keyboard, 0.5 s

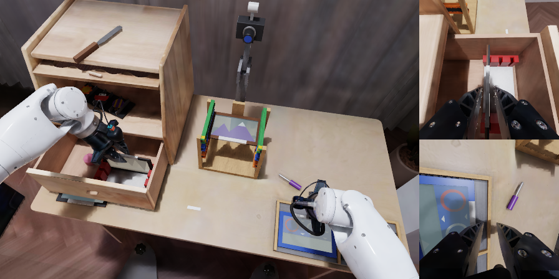R 314 805 293, 7 94 33, 18 -34 92, 25. L -270 736 426, 39 92 -6, -18 1 -98, 20. Camera 861, 0 83 56, 100 0 0

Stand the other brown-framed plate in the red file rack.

R> x1 L> d47 r76 s8 i11 e1 l1
